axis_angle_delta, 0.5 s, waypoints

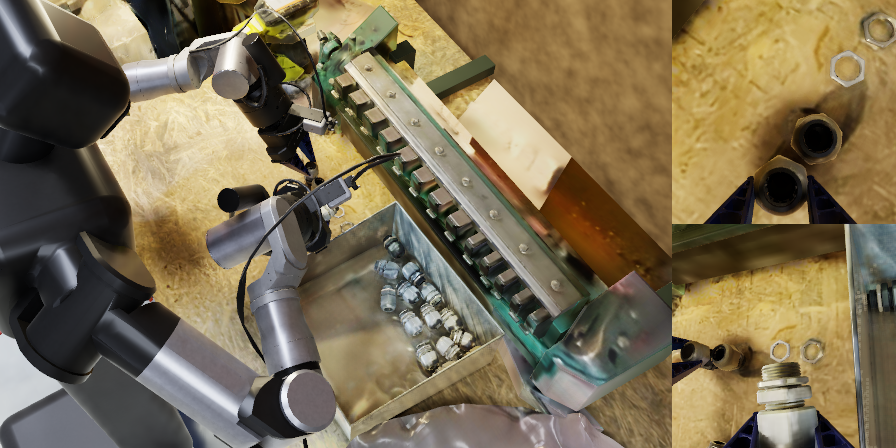R 393 -83 157, 63 32 -71, 5 -93 -37, 29. L 464 84 53, 32 -43 -85, -80 -60 0, 30. Camera 41 -701 1281, 27 45 -85, 85 -53 0

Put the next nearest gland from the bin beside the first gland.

right position: -2.7 5.8 -4.1; rotation: -0.85 0.35 0.39 6.6; gripper: 0.8
left position: 0.0 0.0 -1.3; rotation: 0.84 0.35 0.41 0.1; gripper: 1.7
